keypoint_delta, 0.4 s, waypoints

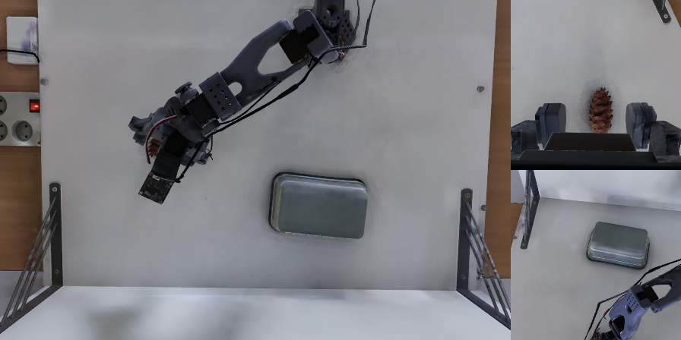R -141 660 -7, -41 88 -25, -85 -26 46, 63. Camera 728, 1 100 -7, 100 -1 0

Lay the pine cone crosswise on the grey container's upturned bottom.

R476516499507504511516512511
